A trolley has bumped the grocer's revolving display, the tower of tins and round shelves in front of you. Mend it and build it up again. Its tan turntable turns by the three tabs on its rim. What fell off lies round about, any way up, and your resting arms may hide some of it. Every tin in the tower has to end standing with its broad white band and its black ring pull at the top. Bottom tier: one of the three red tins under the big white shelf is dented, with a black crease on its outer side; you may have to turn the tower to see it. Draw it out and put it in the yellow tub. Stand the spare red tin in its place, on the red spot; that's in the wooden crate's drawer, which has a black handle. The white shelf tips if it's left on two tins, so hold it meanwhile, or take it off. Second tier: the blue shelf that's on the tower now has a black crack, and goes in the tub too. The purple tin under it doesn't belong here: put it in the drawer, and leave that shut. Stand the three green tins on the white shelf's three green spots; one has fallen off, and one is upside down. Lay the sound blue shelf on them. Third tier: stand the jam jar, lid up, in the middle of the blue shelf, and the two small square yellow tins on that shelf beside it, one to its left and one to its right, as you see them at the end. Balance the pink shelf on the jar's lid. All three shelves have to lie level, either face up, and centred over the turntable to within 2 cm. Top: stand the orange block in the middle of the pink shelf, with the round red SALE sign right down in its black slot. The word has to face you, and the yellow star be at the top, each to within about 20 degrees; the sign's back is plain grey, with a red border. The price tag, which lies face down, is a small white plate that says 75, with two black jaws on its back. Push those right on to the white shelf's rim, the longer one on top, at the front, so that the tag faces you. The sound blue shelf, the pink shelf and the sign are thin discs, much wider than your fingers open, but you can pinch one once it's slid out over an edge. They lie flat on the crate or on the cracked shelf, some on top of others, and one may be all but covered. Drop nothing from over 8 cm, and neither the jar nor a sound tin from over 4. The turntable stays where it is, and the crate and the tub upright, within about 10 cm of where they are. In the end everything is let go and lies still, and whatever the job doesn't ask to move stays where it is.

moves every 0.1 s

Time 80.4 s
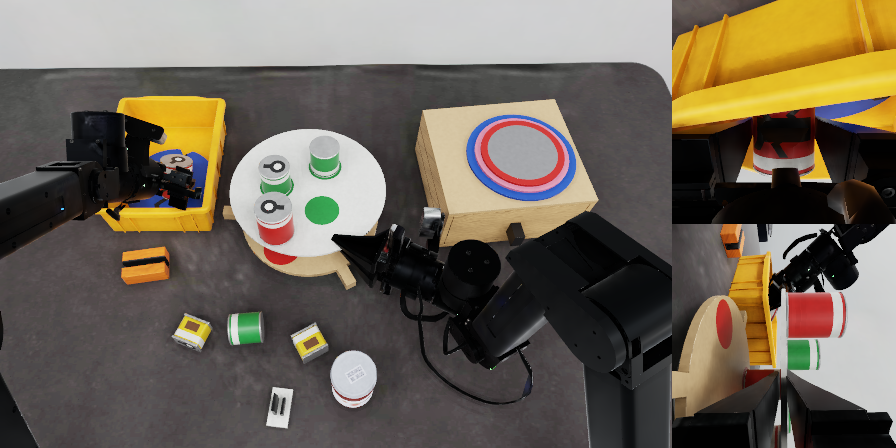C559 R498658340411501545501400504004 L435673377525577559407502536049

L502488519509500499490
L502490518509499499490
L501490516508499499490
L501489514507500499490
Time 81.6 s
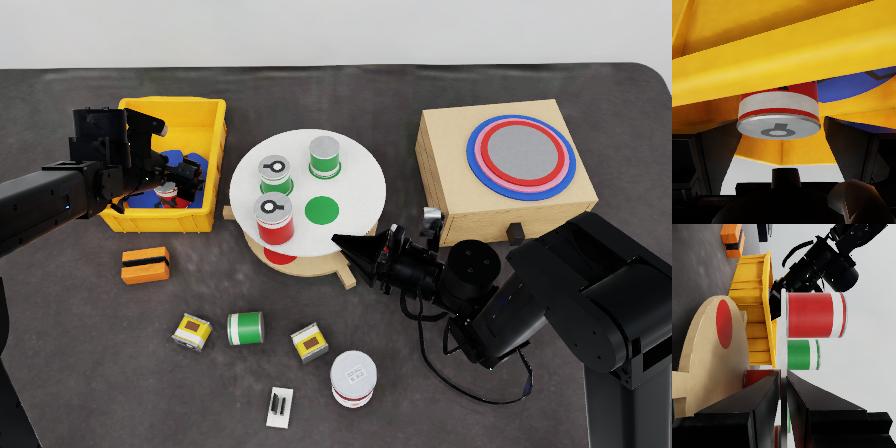C559 R498658340411501545501400504004 L435671382526572565407501536065

hold
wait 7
L497487493
L495475487
L498469477
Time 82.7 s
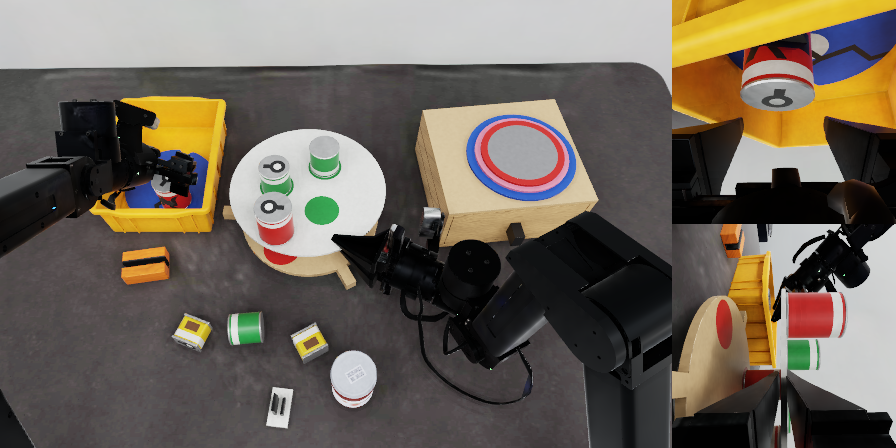C559 R498657340411501545501400504004 L434663379525570567406500535065

L502472469500501501500
L510476460502502501508
L516476456504503500508
L518480461506502500508
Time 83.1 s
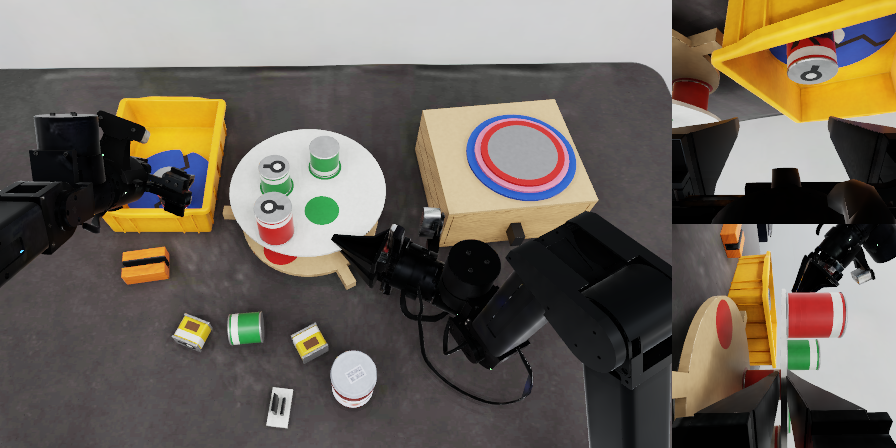C559 R498657340411501545501400504004 L439652364528567569408498539074

L518483469507502500500
L517486473506501500500
L519486474507501498500
L520487474508502498500
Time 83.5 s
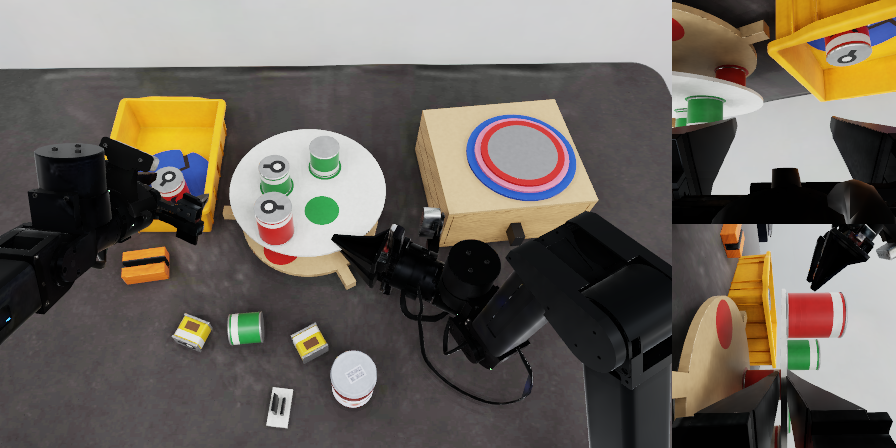C559 R498657340411501545501400504004 L447646353532559574409496542077

L521487475508502497500
L522487476508502496507
L524488477508501496507
L524489477508501495500
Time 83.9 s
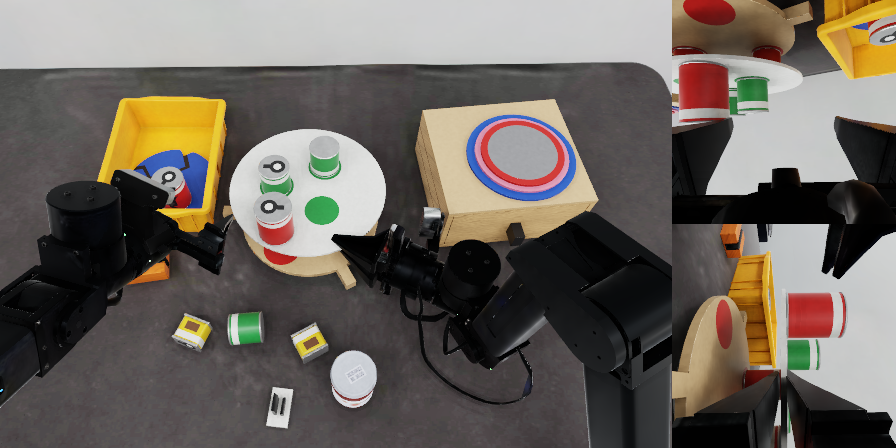C559 R498657340411501545501400504004 L457641343539549578411496546083

L525491481508501494500
L525494485508501494500
L521496489506501495500
L516498496505500496500
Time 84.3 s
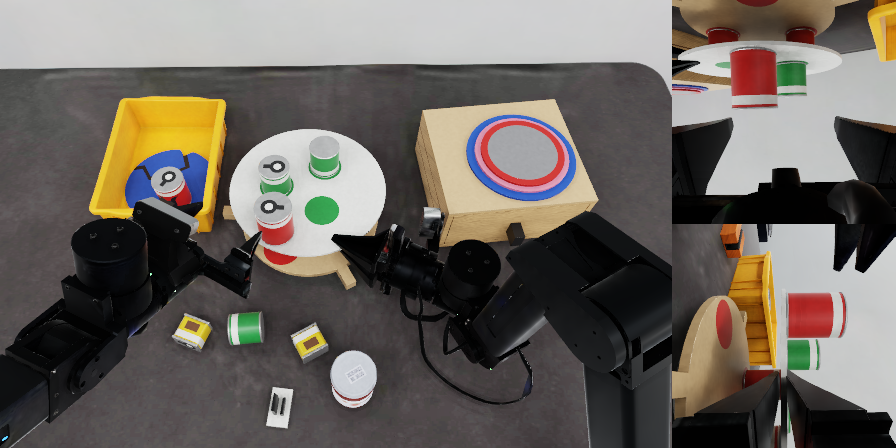C559 R498657340411501545501400504004 L467639337545540580413498550083

L514501500504499496500
L512502502503499497500
L509503502502499498500
L507501501503499498500
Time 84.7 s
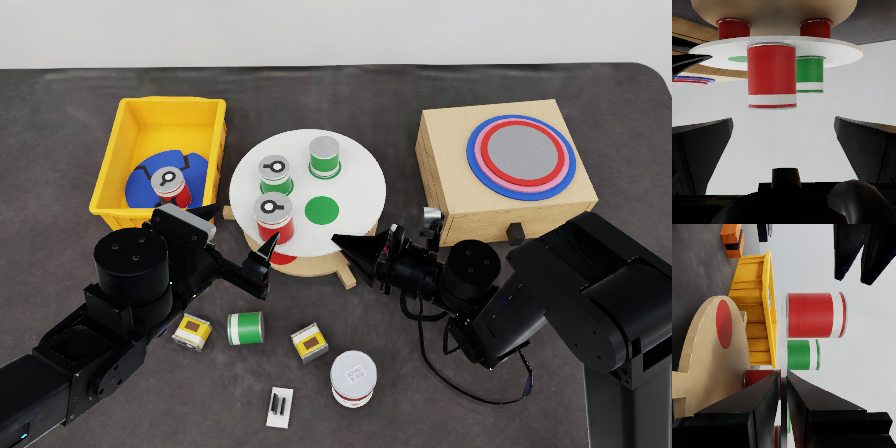C559 R498657340411501545501400504004 L472640337547535581414499550083

L506502501
L505502501502499498500
L505502501
L505501501
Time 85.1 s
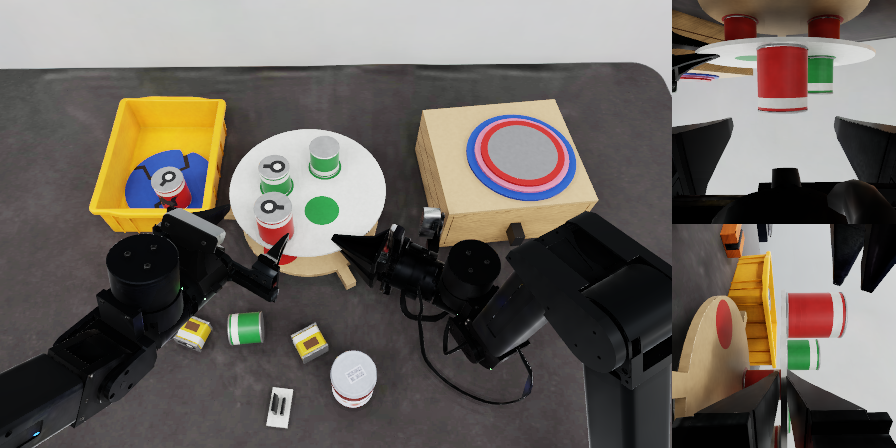C559 R498657340411501545501400504004 L474641337548533581414500551083

L503501501
hold
L499499501
L498499501
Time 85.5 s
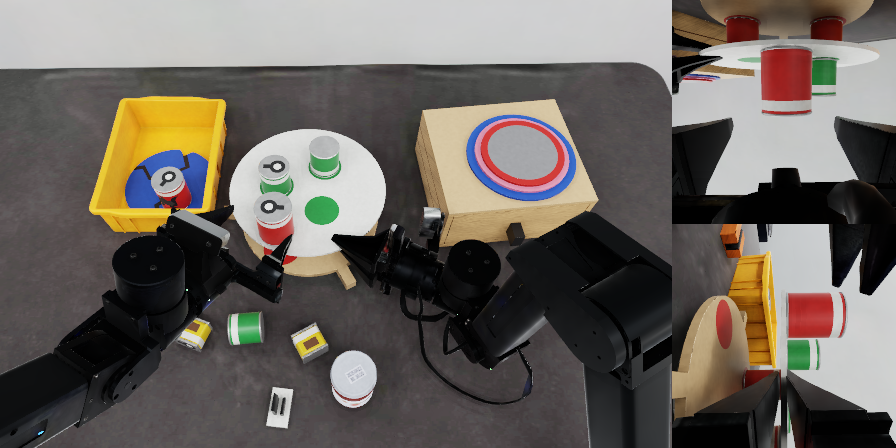C559 R498657340411501545501400504004 L475641337548533581414500551083

L498499501
hold
hold
hold
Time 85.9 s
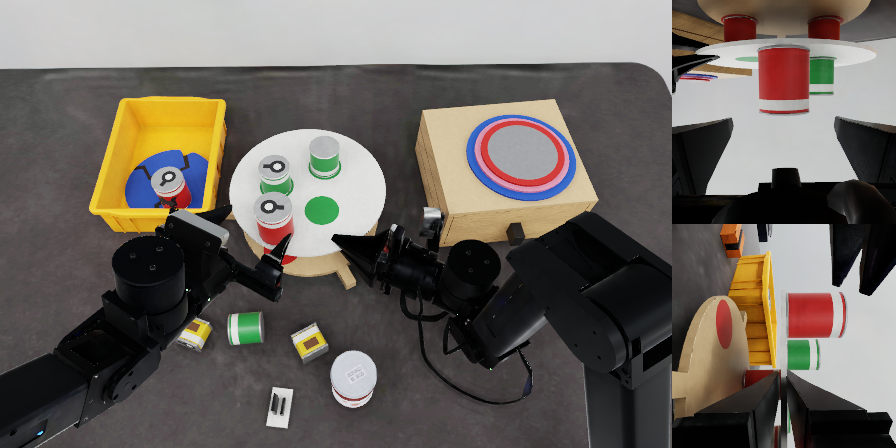C559 R498657340411501545501400504004 L475641337547533582413500550083

hold
L502506504501501499500
L505512508
L506516510
L506515510
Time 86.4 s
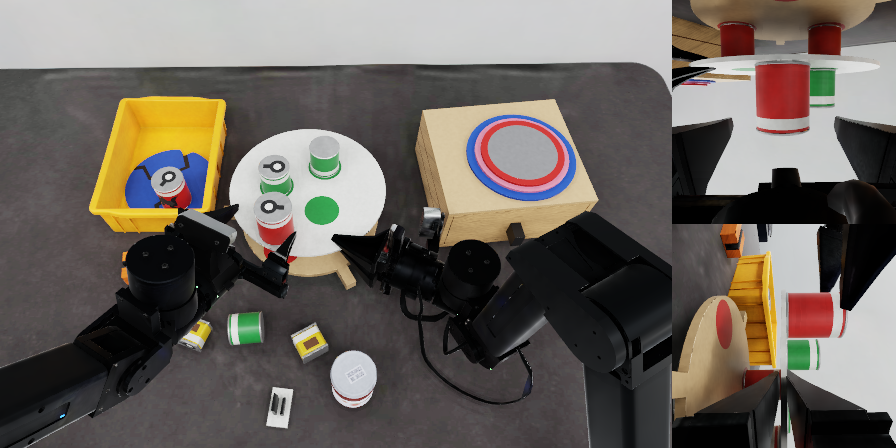C559 R498657340411501545501400504004 L476645340547532582413500550083

L504509506
L504506505
L504507506
L504509506
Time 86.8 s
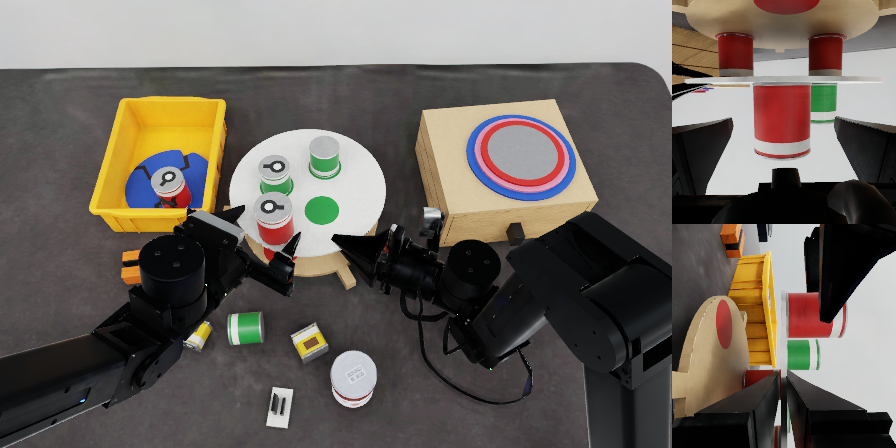C559 R498657340411501545501400504004 L477650342547532582413500550083

L503504504
L503502504
L503504504
L503506505
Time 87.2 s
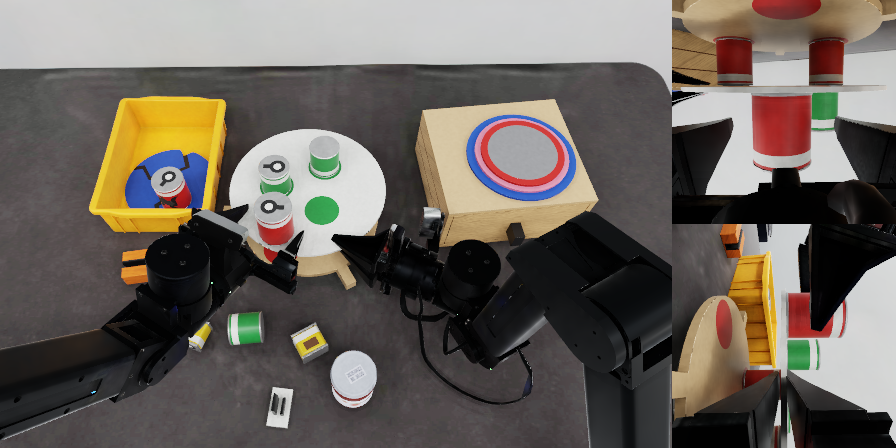C559 R498657340411501545501400504004 L478652344547532582413500550083

L503506505
L504505505
L503503503
L502501501500501500460
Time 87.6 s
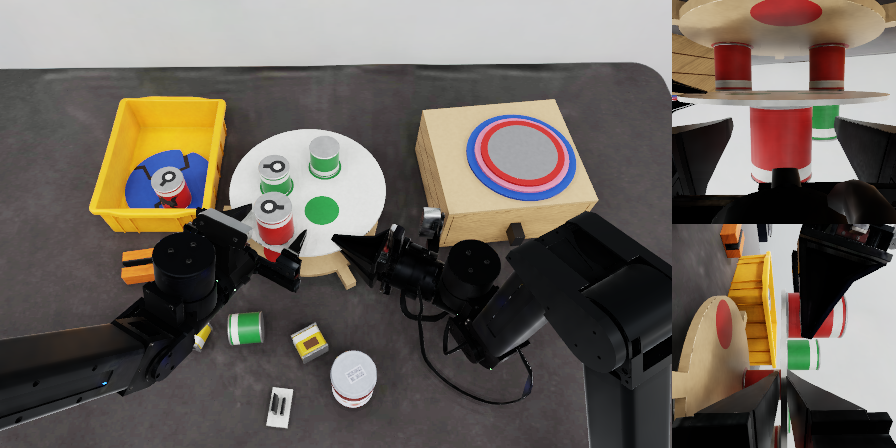C559 R498657340411501545501400504004 L479653345547532582413500550083

L501500500500500500460
L501500500500500500460
L501501500500501500460
L500501500500501500460
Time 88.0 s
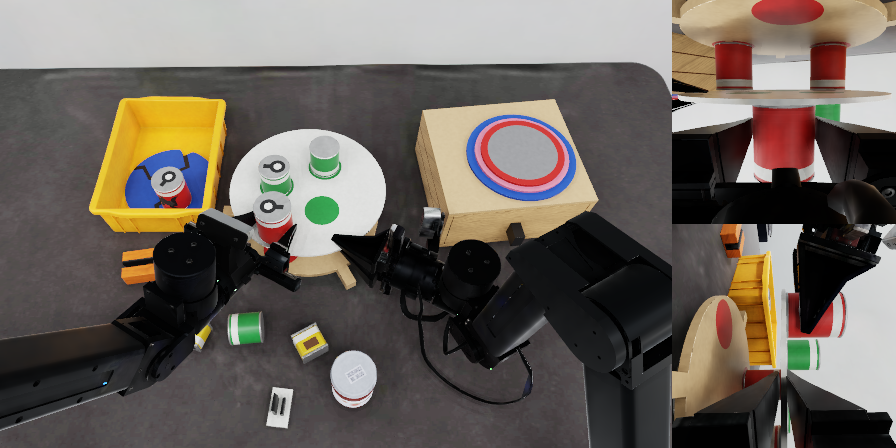C559 R498657340411501545501400504004 L479653345547531582413500550049

L500500500500500500460
L500500500500500500460
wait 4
L499490499
L499479498
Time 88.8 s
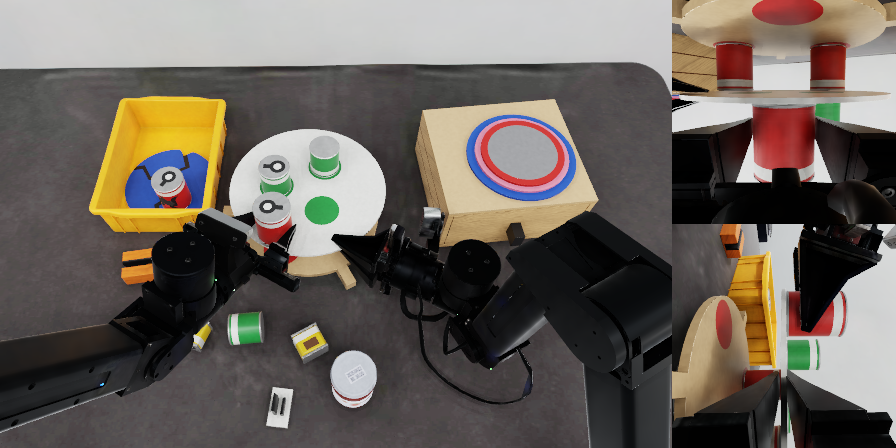C559 R498657340411500545501400504004 L479652345547533582413500550049

L493480491
L488487484
L482501476500501500490
L480508472
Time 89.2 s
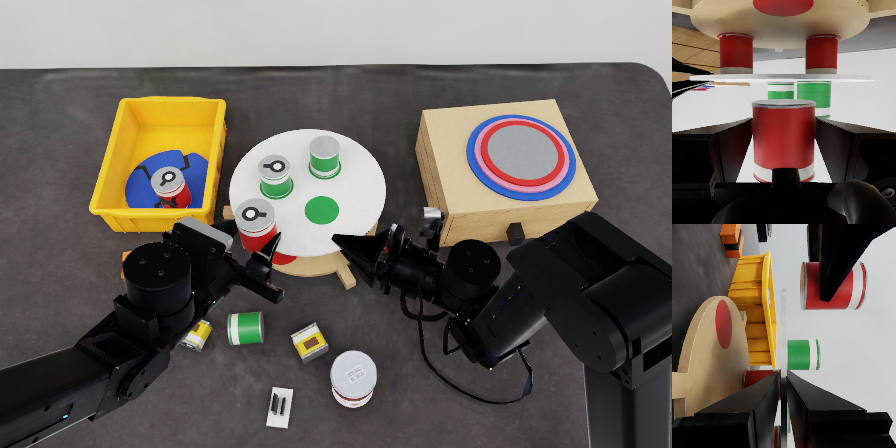C559 R498657340411500545501400504004 L474648339547532582413501550049

L483507475
L487510480501502500490
L488514483502502499490
L493520489502502499490
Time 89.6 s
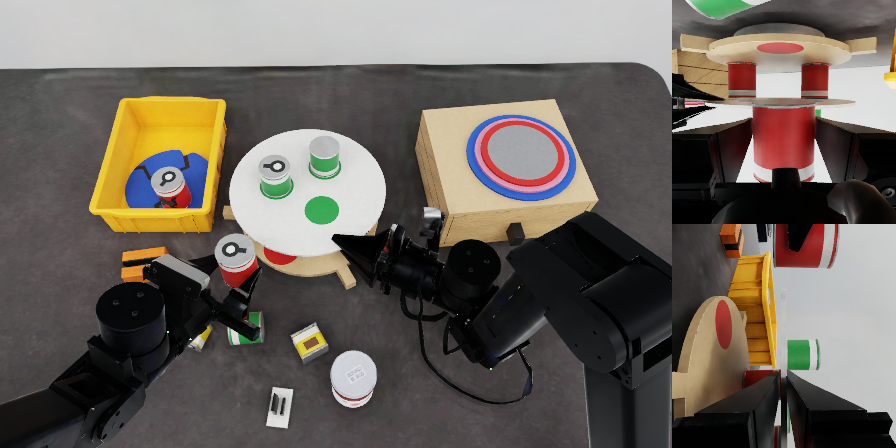C559 R498657340411500545501400504004 L468655330548535581414501551049

L499518497503502499490
L501513501504502498490
L501507501505501498490
L502503503505501498490
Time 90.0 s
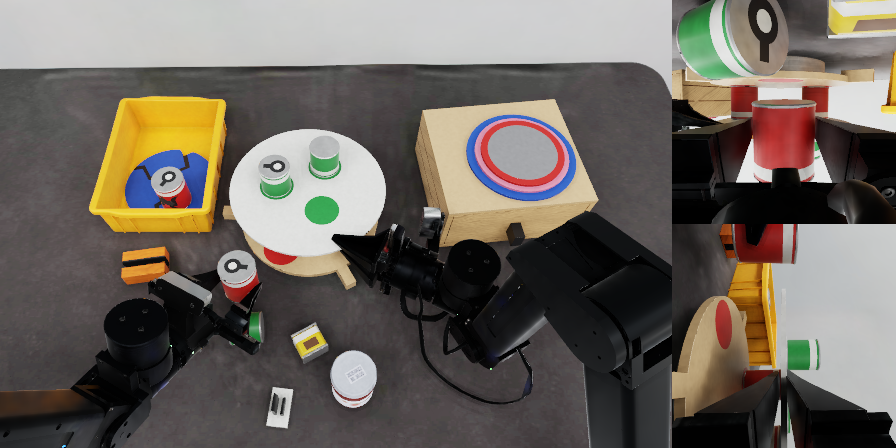C559 R498657340411500545501400504004 L467665329549535580415501552049

L503502504504501498490
L504501504503501499490
L503500504503501499490
L503500504503501499490
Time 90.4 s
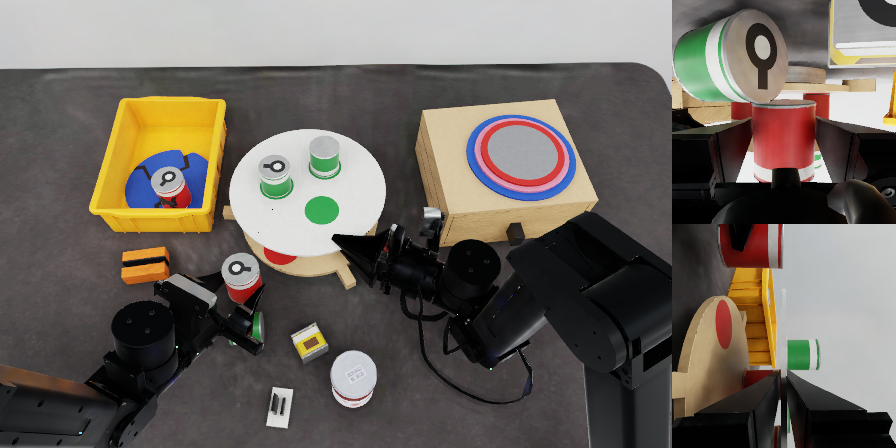C559 R498657340411500545501400504004 L468668330550535580415501552049

L504499504503501498490
L504499504503500498490
L503497504503500498490
L502495503503500499490
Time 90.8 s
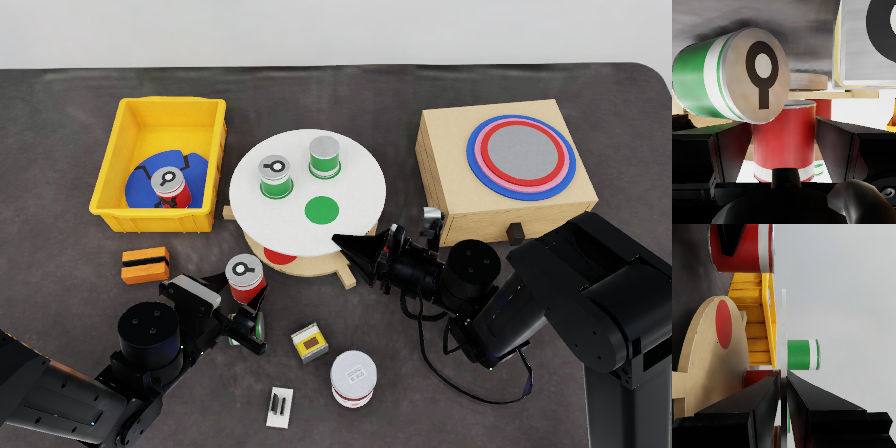C559 R498657340411500545501400504004 L469670330550534580415501553049

L501494502
L501494501
L501494501
L501495501
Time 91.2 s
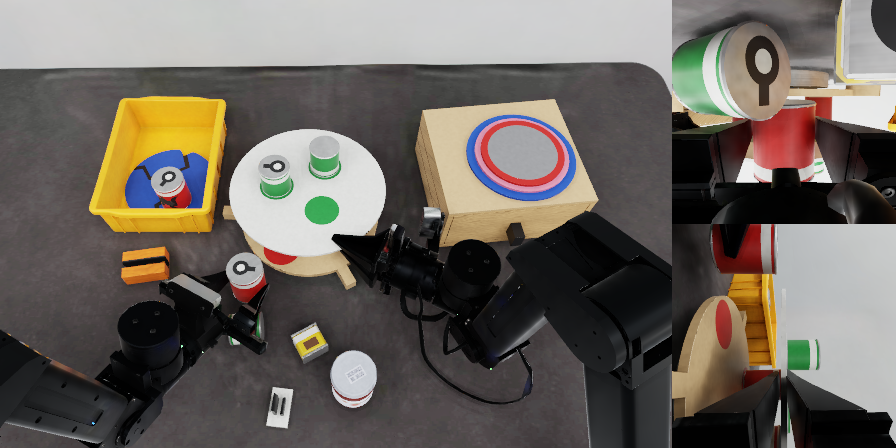C559 R498657340411500545501400504004 L469669331550533580415501553049

L500496501
L500497501
hold
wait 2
L503501505500500498490
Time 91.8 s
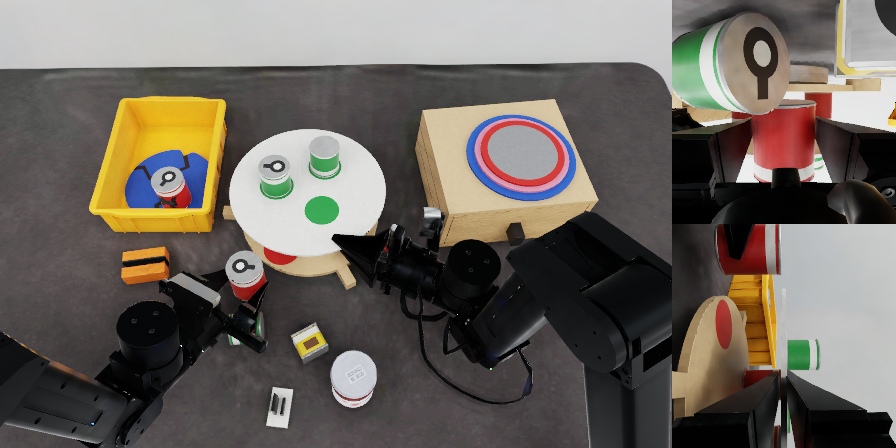C559 R498657340411500545501400504004 L469669331550532580415501553049

L506502510
L509500513
L509499513
L509501513
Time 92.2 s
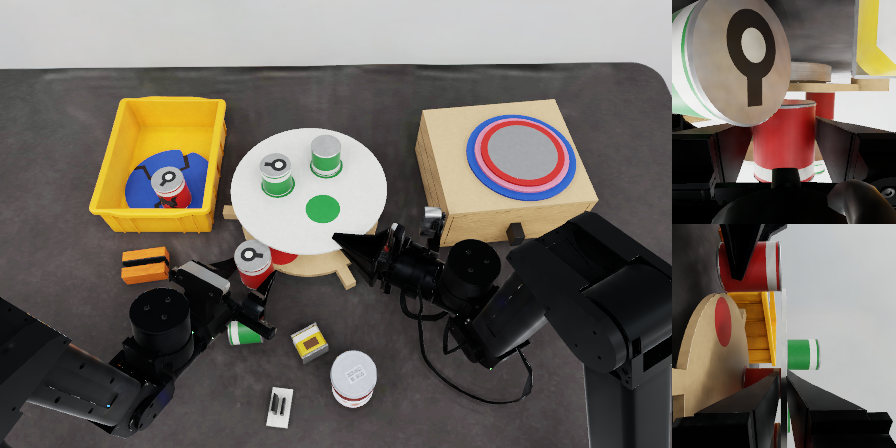C559 R498657341411500546501400504004 L471668336550530581415501553049

L510501514
L510502514
L509501514499500499490
L508501513
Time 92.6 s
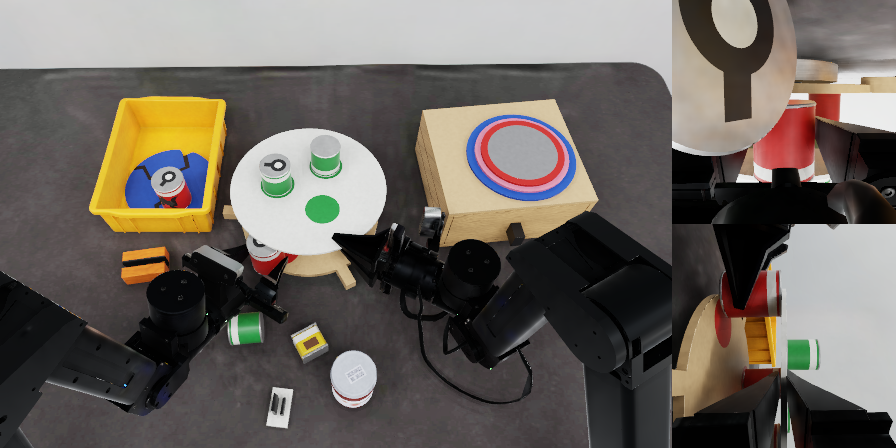C559 R498657341411500546502400504004 L475669342551531580415501553049

L507501511
L506501509
L505501507
L505500507
